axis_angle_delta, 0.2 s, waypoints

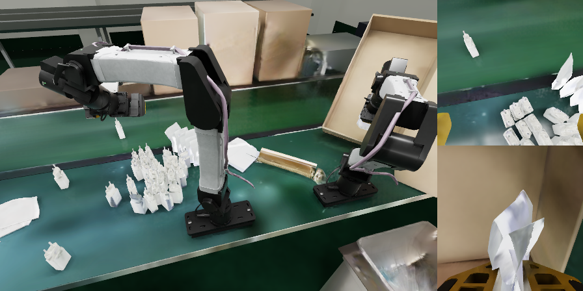R 174 -382 172, 44 -48 -76, -53 55 -65, 13. L 265 442 263, 72 -14 -68, -18 -98 1, 94. Camera -361 305 613, 74 -19 -65, -24 -97 0

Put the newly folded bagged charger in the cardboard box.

right position: -0.8 -1.9 -1.5; rotation: 0.00 -0.43 -0.90 1.7; gripper: 0.0
left position: 0.0 0.0 0.0; rotation: -0.34 -0.80 -0.49 0.2
